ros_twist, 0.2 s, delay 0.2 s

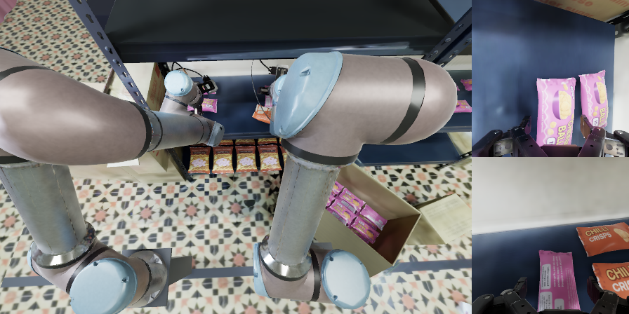R 706 -218 56, 63 -6 -77, -11 -99 -2, 87. L 672 107 30, 47 -10 -88, 88 -3 48, 77. Camera 65 -19 747, 43 -2 -90, -3 -100 1

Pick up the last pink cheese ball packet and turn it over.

right_twist: {linear: {x: 0.053, y: -0.008, z: -0.056}, angular: {x: 0.00, y: 0.00, z: 0.01}}
right_gripper: {position: 0.088}
left_twist: {linear: {x: -0.118, y: -0.001, z: 0.046}, angular: {x: 0.44, y: -0.18, z: -1.06}}
left_gripper: {position: 0.078}
